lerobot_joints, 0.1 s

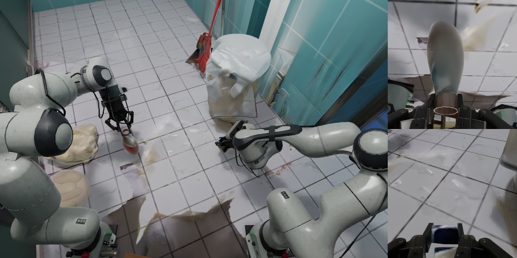R joints 112 -53 -103 -159 28 204 -90, 466 -195 103, 43 58 -69, 79 -62 -4, 38. L joints 1 16 -4 -109 -18 88 -25, 439 276 224, -57 -30 -77, 45 -89 1, 34. Camera -122 -31 1108, 55 -2 -83, 0 -100 2
{"right_j1.pos": 112.1, "right_j2.pos": -52.9, "right_j3.pos": -102.8, "right_j4.pos": -158.8, "right_j5.pos": 28.0, "right_j6.pos": 203.5, "right_j7.pos": -90.0, "right_grip.pos": 43, "left_j1.pos": 0.7, "left_j2.pos": 15.8, "left_j3.pos": -4.0, "left_j4.pos": -108.8, "left_j5.pos": -18.2, "left_j6.pos": 88.4, "left_j7.pos": -24.8, "left_grip.pos": 39}

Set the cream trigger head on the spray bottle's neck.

{"right_j1.pos": 103.0, "right_j2.pos": -39.1, "right_j3.pos": -88.1, "right_j4.pos": -161.7, "right_j5.pos": 39.5, "right_j6.pos": 193.2, "right_j7.pos": -79.8, "right_grip.pos": 0, "left_j1.pos": 0.4, "left_j2.pos": 12.9, "left_j3.pos": -4.7, "left_j4.pos": -110.8, "left_j5.pos": -20.4, "left_j6.pos": 88.3, "left_j7.pos": -28.6, "left_grip.pos": 0}
